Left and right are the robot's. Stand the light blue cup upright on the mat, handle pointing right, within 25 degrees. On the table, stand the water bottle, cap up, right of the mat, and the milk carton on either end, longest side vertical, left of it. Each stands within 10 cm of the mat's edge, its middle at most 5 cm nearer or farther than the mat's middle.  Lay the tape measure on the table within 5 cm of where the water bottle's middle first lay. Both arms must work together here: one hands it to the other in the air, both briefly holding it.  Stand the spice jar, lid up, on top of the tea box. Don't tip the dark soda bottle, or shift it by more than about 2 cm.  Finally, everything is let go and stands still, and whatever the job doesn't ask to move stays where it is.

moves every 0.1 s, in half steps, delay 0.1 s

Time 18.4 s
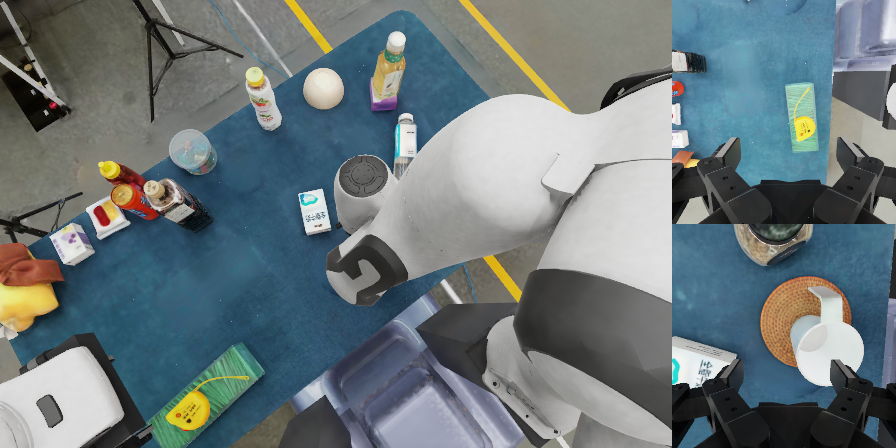C577 R513709289505600492551491415082e546548259 L438620224501600501559501419085e506537127

R530458547501556496500
R530470551501558496500
R527478554501560496500
R524482559501560496500
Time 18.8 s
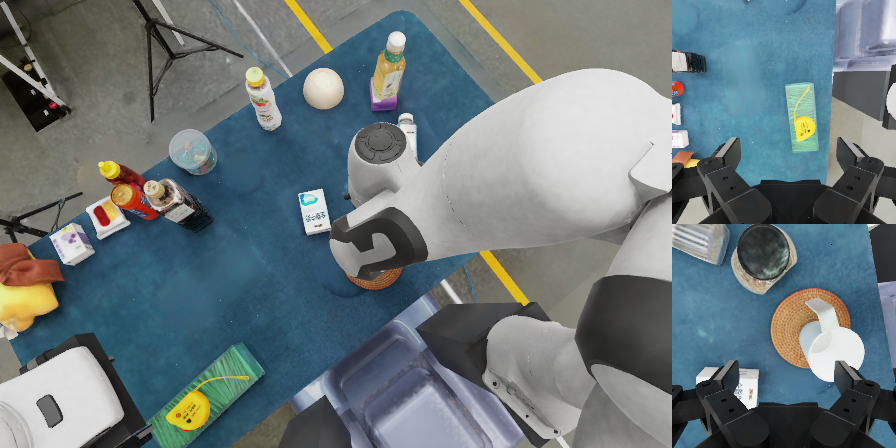C577 R517702296504599491528490404085e552543257 L438620224501600501559501419085e506537127

R522486565501560496500
R521490567501560496500
R521492570501560496500
R521496573499560494500
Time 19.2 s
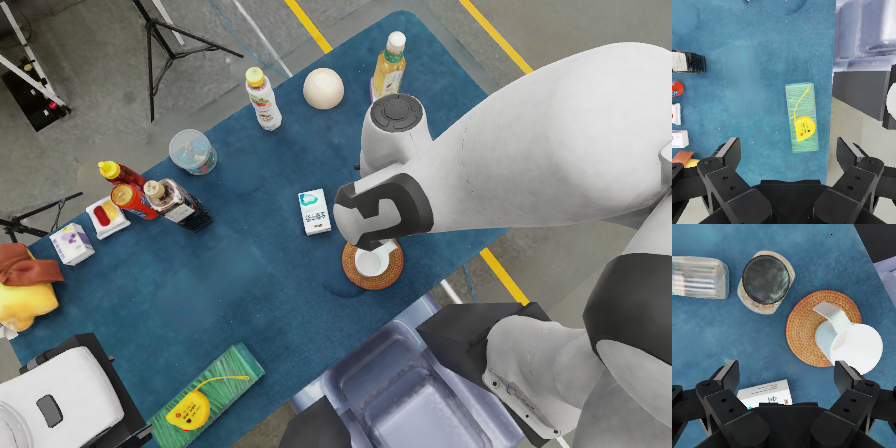C577 R522699305503599490499490401085e554543258 L438620224501600501559501419085e506537127

R523502574500560493500
R525506578500560493500
R525514578499560492500
R527518579499560492500
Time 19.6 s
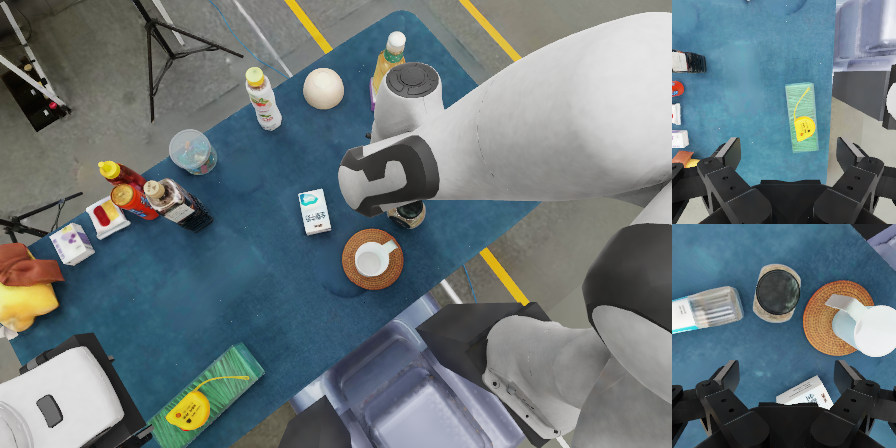C577 R526697315502599488471489405085e555543260 L438620224501600501559501419085e506537127

R526522580499560492500
R527524582500560490500
R526528580500560490500
R526530580498560489500
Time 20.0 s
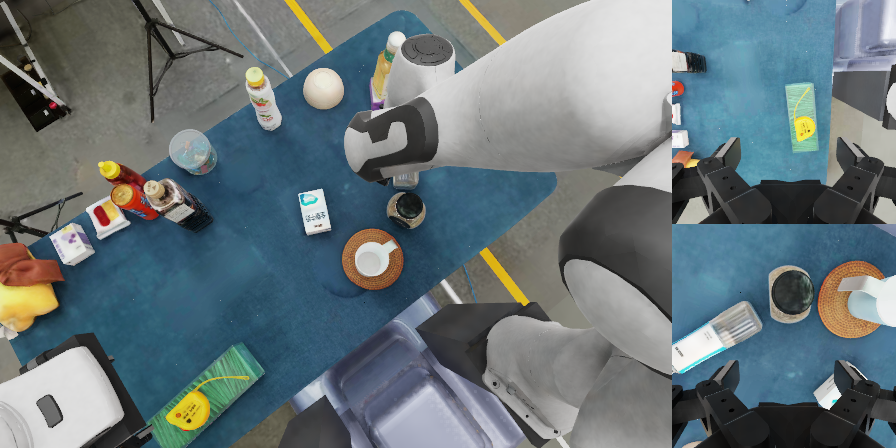C577 R530697325500599487445489417085e555545264 L438620224501600501559501419085e506537127

R527532582498560489500
R527534582498558489500
R529536583498558489500
R529538583498560489500
